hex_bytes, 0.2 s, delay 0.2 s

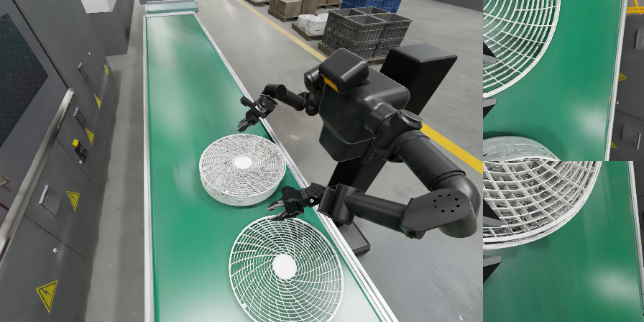R -10 809 1053, -69 72 -6, -8 0 100, 28. L 123 785 460, -73 69 0, -18 -18 97, 34. Camera 973, 0 72 69, 100 0 0

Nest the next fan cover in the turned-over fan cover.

800800800800800800BD48359528B582B7DC87EAD8
